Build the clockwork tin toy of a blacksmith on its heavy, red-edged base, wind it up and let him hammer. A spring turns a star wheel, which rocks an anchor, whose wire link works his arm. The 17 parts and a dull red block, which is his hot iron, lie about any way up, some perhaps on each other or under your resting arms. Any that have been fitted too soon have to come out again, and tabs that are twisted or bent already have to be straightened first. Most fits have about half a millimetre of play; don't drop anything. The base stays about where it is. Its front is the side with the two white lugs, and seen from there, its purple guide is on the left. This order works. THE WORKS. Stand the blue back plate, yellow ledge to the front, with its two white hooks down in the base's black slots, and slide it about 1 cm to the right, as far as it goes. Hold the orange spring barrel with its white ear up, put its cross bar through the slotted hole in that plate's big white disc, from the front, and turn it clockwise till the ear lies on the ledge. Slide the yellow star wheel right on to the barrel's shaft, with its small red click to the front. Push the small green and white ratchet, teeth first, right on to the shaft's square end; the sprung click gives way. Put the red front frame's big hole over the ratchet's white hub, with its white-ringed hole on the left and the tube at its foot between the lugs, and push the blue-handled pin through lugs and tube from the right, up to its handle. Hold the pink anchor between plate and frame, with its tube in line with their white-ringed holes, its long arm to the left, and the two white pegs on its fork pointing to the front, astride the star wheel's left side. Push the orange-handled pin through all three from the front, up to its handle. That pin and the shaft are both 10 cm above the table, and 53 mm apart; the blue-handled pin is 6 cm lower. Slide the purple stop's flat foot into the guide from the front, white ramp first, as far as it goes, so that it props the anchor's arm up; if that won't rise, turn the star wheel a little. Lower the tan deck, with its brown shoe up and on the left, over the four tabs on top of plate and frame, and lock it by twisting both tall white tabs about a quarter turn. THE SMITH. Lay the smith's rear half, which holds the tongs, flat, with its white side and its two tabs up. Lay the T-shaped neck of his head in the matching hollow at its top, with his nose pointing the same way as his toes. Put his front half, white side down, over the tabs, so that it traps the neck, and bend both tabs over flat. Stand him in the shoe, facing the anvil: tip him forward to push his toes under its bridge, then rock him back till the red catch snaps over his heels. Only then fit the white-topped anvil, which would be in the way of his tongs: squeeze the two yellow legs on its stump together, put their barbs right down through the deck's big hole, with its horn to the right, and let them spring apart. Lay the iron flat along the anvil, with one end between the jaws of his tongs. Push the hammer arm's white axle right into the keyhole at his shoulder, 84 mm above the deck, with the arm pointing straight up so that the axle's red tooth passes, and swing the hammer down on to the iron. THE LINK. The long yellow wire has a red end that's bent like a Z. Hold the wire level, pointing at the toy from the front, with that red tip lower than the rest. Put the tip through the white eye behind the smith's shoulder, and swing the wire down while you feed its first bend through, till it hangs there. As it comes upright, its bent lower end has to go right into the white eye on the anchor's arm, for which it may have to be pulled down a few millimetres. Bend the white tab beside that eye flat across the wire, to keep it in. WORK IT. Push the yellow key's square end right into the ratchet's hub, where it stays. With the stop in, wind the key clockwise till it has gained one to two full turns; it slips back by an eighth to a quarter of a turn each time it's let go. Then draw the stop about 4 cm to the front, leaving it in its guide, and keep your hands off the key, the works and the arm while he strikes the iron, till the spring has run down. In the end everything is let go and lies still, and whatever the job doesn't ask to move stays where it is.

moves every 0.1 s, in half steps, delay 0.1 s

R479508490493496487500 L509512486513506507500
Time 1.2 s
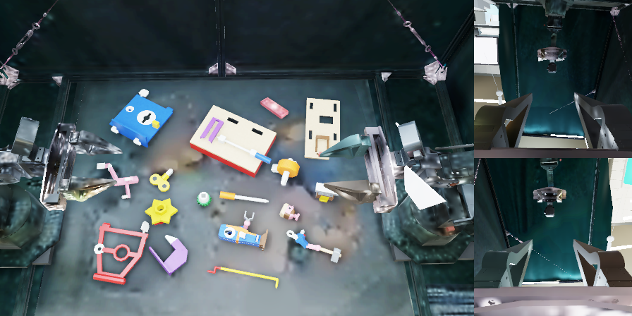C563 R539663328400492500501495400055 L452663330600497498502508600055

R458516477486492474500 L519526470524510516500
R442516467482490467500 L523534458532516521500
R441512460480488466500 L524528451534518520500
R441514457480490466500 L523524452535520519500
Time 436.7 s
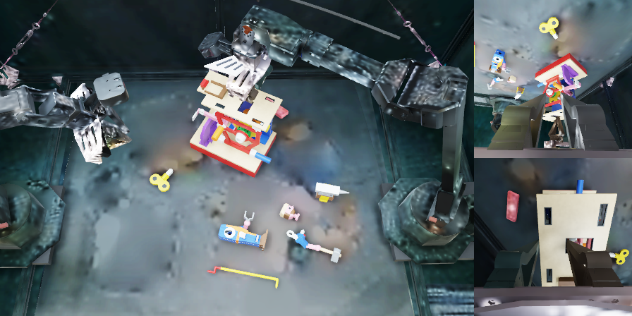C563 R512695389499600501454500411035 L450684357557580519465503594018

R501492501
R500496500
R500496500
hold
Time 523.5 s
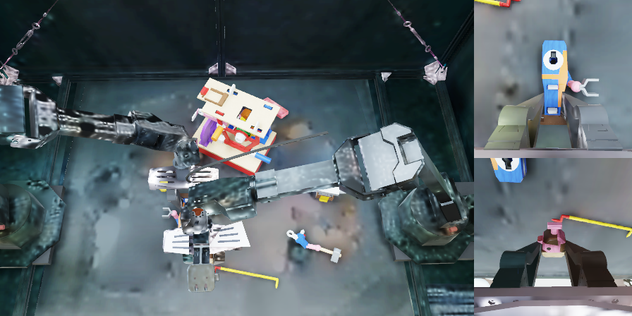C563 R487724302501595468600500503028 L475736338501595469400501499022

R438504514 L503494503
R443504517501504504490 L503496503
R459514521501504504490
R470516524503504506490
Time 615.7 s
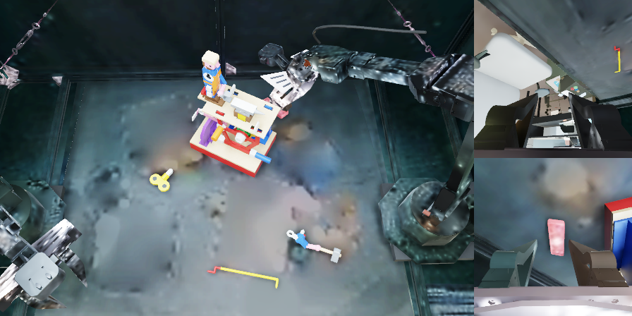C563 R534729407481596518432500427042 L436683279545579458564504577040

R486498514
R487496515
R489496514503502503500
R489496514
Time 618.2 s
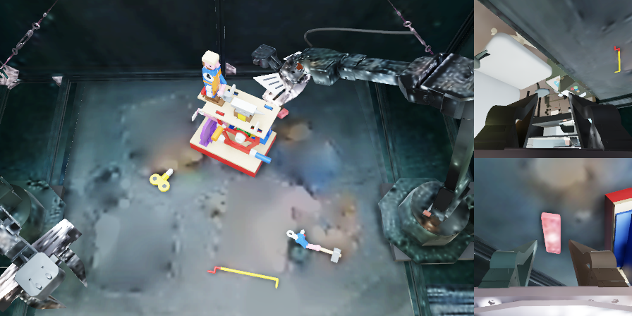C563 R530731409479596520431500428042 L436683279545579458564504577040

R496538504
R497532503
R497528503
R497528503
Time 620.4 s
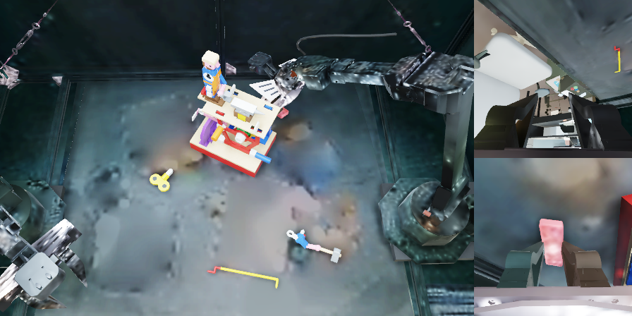C563 R528740411480596520431501427019 L436683279545579458564504577040

R500502497499500499482
R500500497500500500482
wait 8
R501472499
R501442499
R506402509500498500490
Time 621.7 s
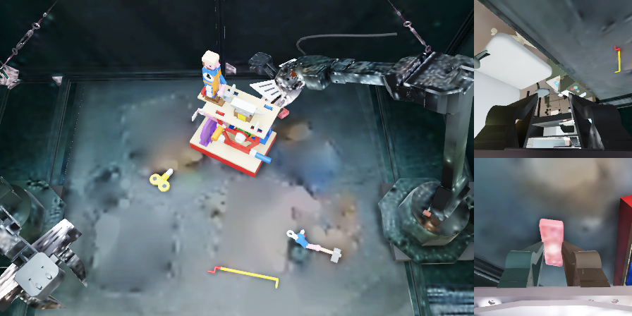C563 R529739410481596519431501428019 L436683279545579458564504577040

R507372521
R514356534506496506490
R525352540504496504490
R534352537504494504490
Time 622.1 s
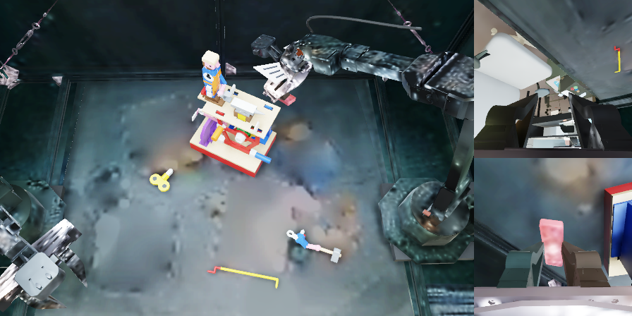C563 R532722411482597517433501426019 L436683279545579458564504577040

R537350531506494506490
R542354520506494506490
R545352514506494506490
R548354503504492504490
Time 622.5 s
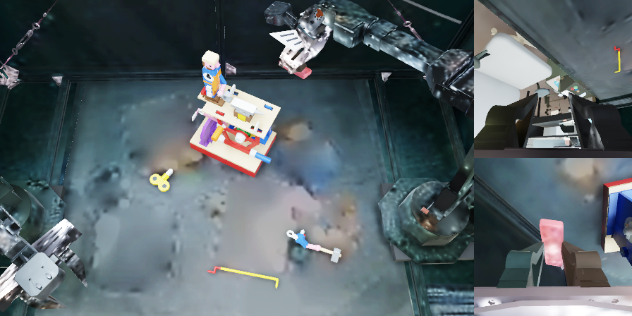C563 R539700415481597516436501423019 L436683279545579458564504577040

R548356495504490504490
R513376470506488506490
R478396449506486506490
R444436440504486504490
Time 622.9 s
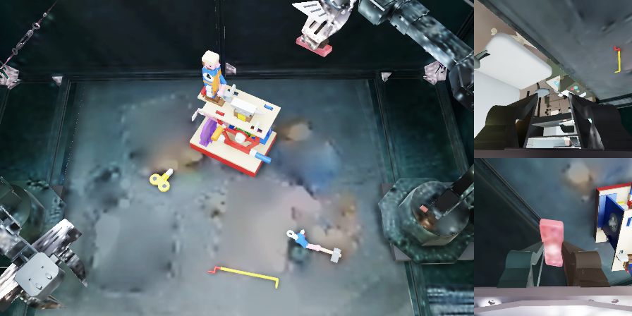C563 R545680412480597516440501420019 L436683279545579458564504577040

R428466439504488504490
R425484444504490504490
R449486466503492503490
R451490464501492504490
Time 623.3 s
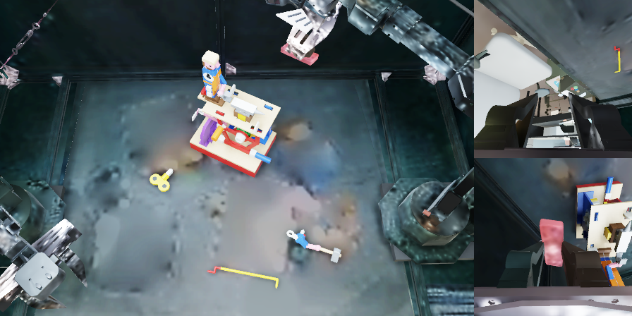C563 R535676402479597515445501416019 L436683279545579458564504577040

R445496461501494504490
R434502450503494503490
R447500460503492503490
R449500457503492503490
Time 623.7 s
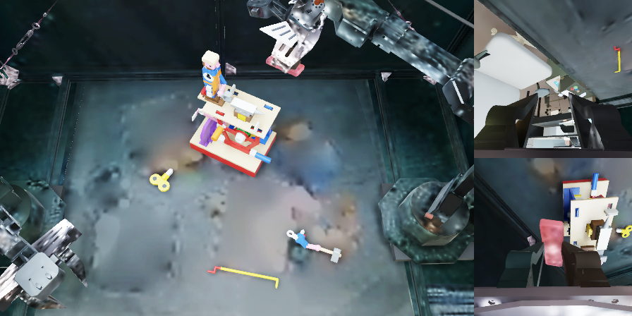C563 R528676395478596515447501415019 L436683279545579458564504577040

R449500454501494504490
R441506443500492503490
R452504454501492501490
R459508461501494501490
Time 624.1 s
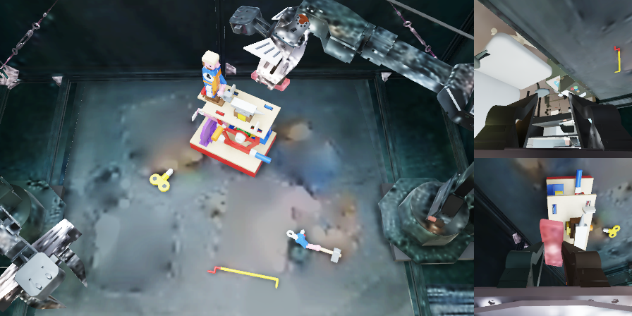C563 R519678386476596514451500413019 L436683279545579458564504577040

R463512469
R463514469500496503490
R466516469
R478512480
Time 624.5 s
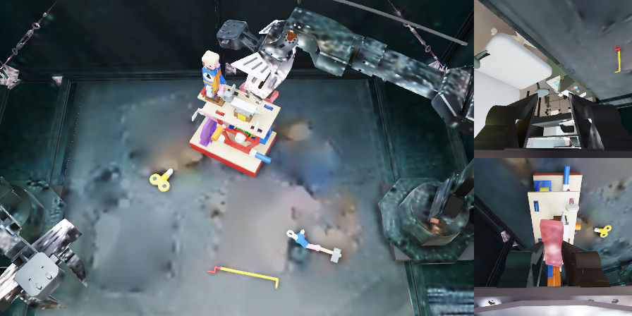C563 R513680380475596514453500412019 L436683279545579458564504577040

R486516491
R492518500
R490520501
R490520501
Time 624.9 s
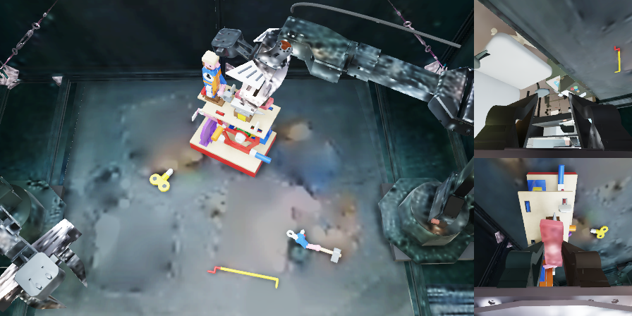C563 R511682378475596513453500412019 L436683279545579458564504577040

R492520500
R492518500
R492518500
R492510500
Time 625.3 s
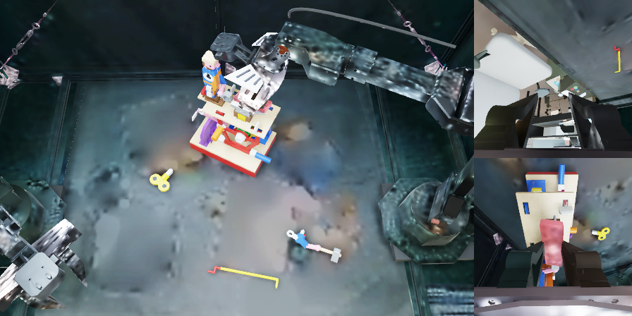C563 R511686379475596513453500412019 L436683279545579458564504577040

R493506499
R494502497
R494502500
R494502500
R496502499
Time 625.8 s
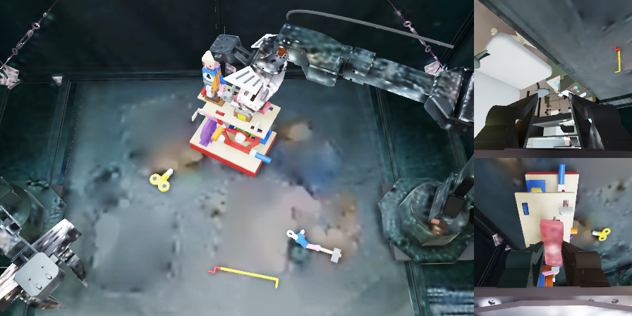C563 R510687379475596513453500412019 L436683279545579458564504577040

R496500499
R496498499
hold
R499496501
R499496501
R499496501
R499496501
R496494501503500500490
R494494503503502500490
R494496503
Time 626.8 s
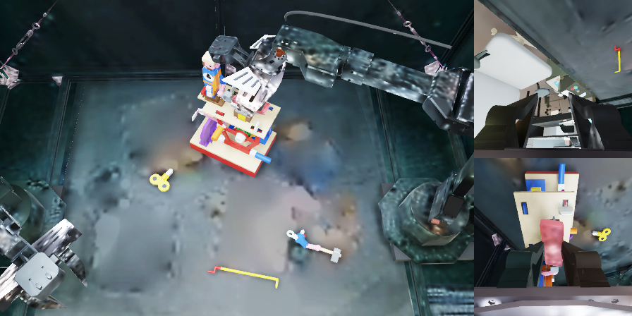C563 R510687379475596514453501412019 L436683279545579458564504577040

R496498501
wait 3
R497506500
R497510500
R496514501
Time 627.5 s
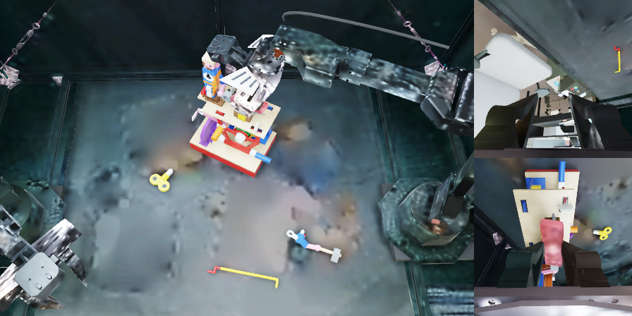C563 R509687379475596515453501412019 L436683279545579458564504577040

R496518501
R497516503
R494516503
R494514506
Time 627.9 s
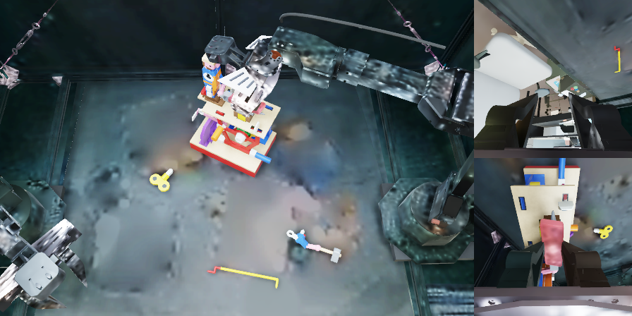C563 R508688379474595515453501412019 L436683279545579458564504577040

R491506506
R490500507
R490500507
R490502507
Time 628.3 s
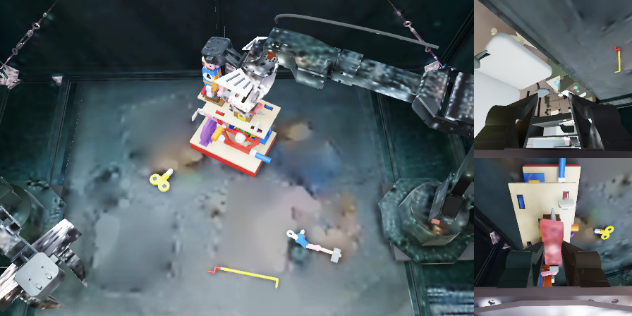C563 R506689380475596515453501412019 L436683279545579458564504577040

R491506506
R496504504
R500504503
R500506503
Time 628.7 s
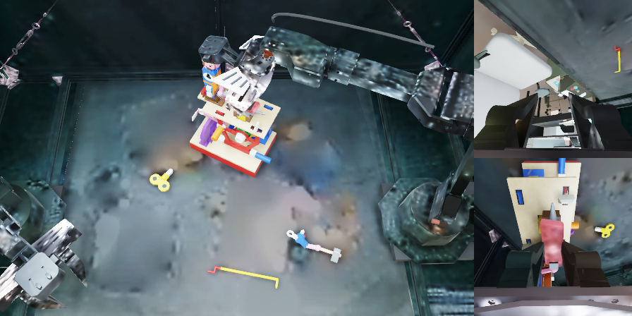C563 R505689381475596515453501412019 L436683279545579458564504577040

R500506503
R501504501
R500504503
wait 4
R500500500500500500514
R500500500500500500512
R500500497500500500509
R501494499
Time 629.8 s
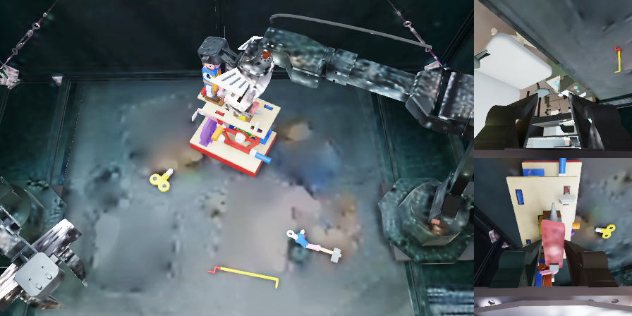C563 R505690381475596515453501412029 L436683279545579458564504577040

R501494499
R501494499
R501494499
R501494499
R501494499
R501494499
R501494499
R501494499
R501496499
R501496501
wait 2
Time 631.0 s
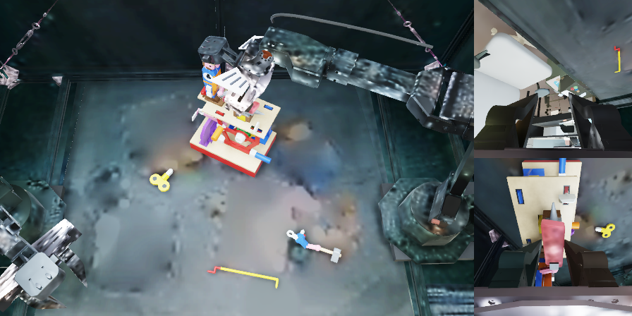C563 R505690381475596515453501412029 L436683279545579458564504577039

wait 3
R507470496
R514442492
R521452465493494501500
R523476438486490500500
R520498432483488500500
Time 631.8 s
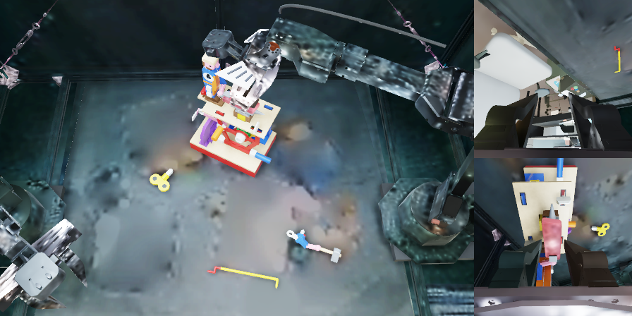C563 R507684379475596514453500412029 L436683279545579458564504577039

R522520425480486497500
R526532424479486496500
R529538421477486494500
R519526445483490497500
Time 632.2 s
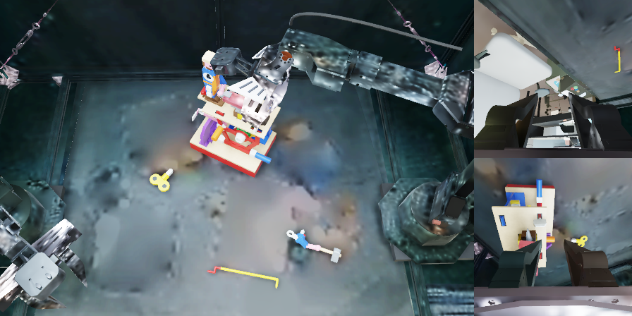C563 R512685366475597500459490409029 L436683279545579458564504577039

R519530445484490498500
R525538439483490497500
R530544428480488497500
R519534448484492496500
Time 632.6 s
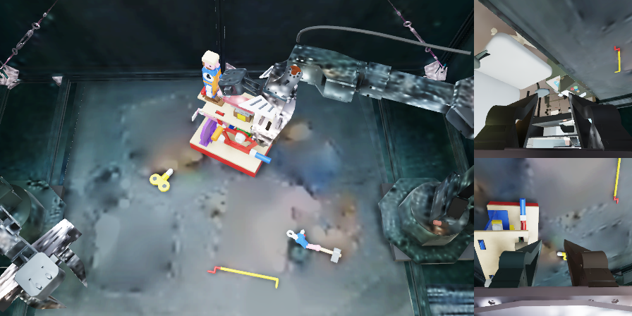C563 R516689356476596490464481409029 L436683279545579458564504577039

R520540452486492497500
R527550448483494497500
R532558438480492497500
R523542455486494497500
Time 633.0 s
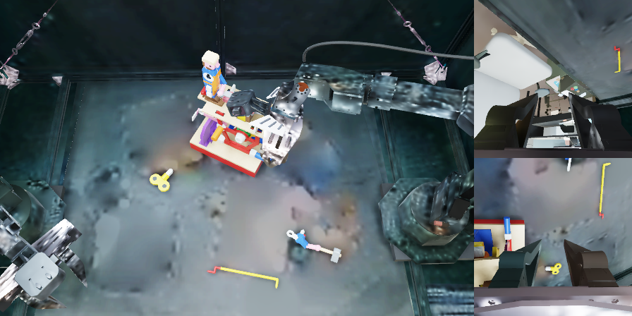C563 R520695347477595480467473409029 L436683279545579458564504577039

R524544456487496496500
R531552452484496496500
R539562445483496494500
R527548459487496496500
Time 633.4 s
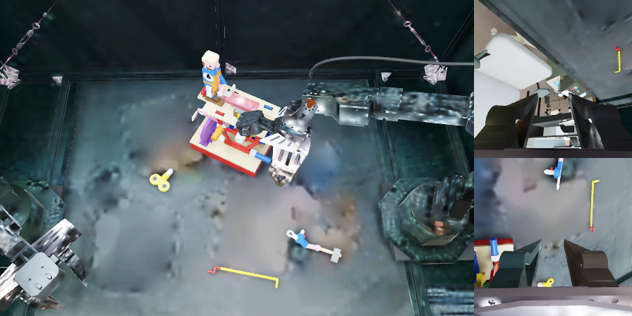C563 R525702340478594473468466411029 L436683279545579458564504577039

R531546461487498496500
R540552455486500494500
R547560448484500493500
R534546461489498494500
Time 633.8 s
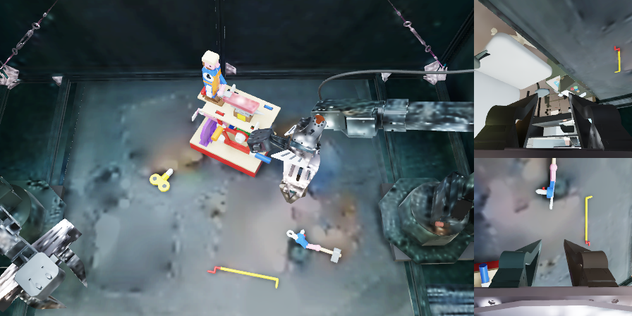C563 R530708334478592467468462413029 L436683279545579458564504577039

R537546464489500494500
R546550461489500494500
R554556455487502493500
R557556455489502491500
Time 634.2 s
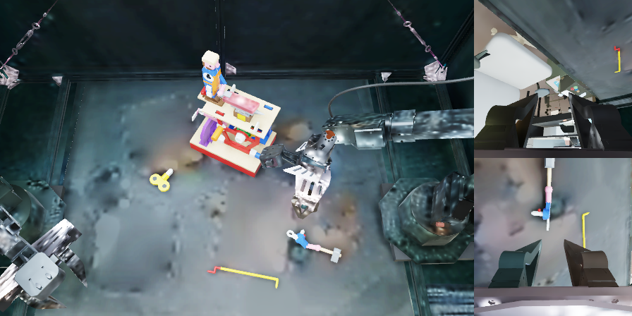C563 R538716327479590461467456416029 L436683279545579458564504577039

R555552459489502491500
R550546465492502491500
R538536473493502493500
R533532479493500493500
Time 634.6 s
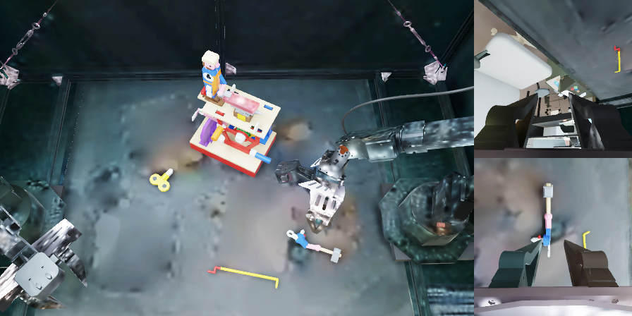C563 R545723321480589458464454419029 L436683279545579458564504577039

R530528482494500491500
R530526482494500491500
R527524485496500493500
R524522485496500493500
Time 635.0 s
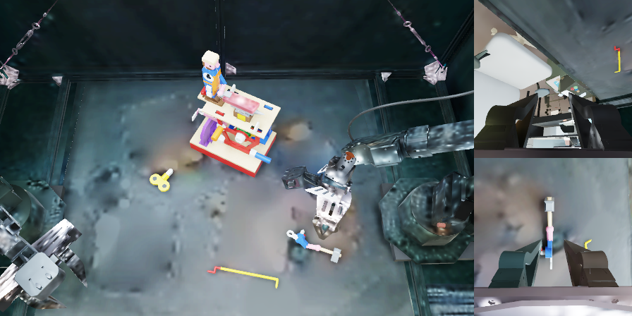C563 R549725319481588457462453421029 L436683279545579458564504577039

R523522486496500493500
R523522486496498493500
R524522487496498493500
R520518489497498494500
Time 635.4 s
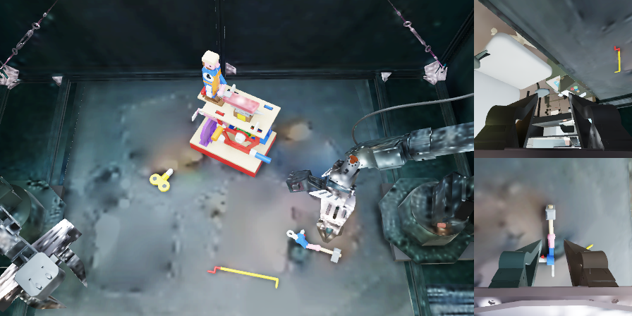C563 R551727318481588456461452421029 L436683279545579458564504577039

R516516490497498494500
R511514492497498494500
R511514494497498494500
R513514493497498494500
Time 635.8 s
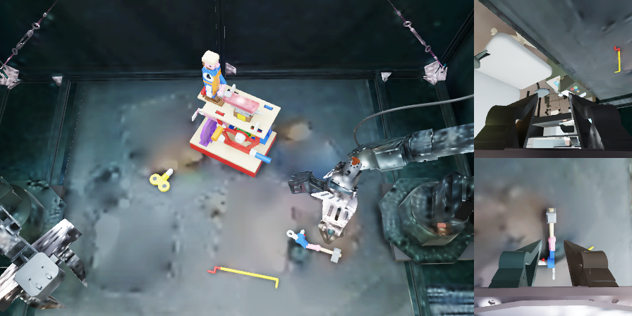C563 R552728317481588456461452421029 L436683279545579458564504577039

R513514493496498493500
R510510496497498494500
R506506497
R504504499
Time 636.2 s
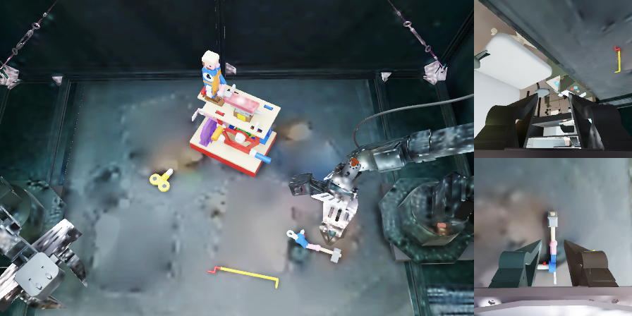C563 R553729317483588455461452422029 L436683279545579458564504577039

hold
hold
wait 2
R497514491
R496524487
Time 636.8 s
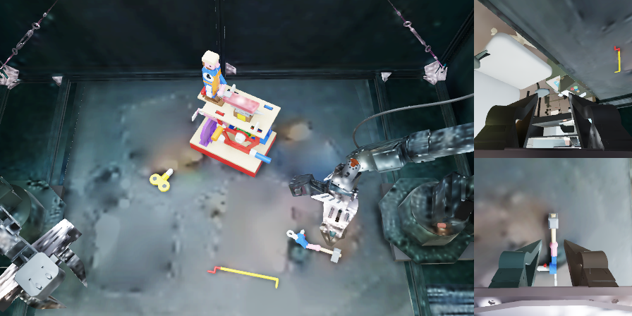C563 R554729316483588455460452422029 L436683279545579458564504577039

R496528484
R496524487
R496518490
R496516493
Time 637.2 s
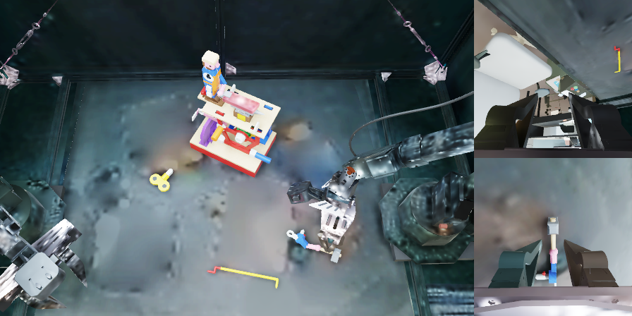C563 R553734314484588454461452422029 L436683279545579458564504577039

R499514493
R499514493
R497514491
R499514493
